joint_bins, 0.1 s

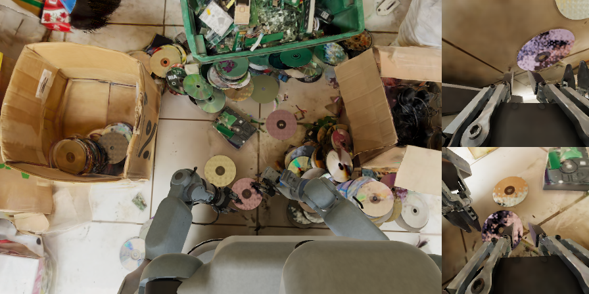R joints -74 64 -7 91 -3 -27 -27, 254 13 40, 22 58 -79, 86 -50 -13, 31. L joints 80 -69 -15 -90 -136 29 -71, 155 73 38, -21 -57 -79, 86 -50 13, 31. Camera 136 131 1347, 18 1 -98, 0 -100 -1

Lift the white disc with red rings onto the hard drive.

128 129 127 124 128 130 128 75 125 132 136 132 125 125 135 77
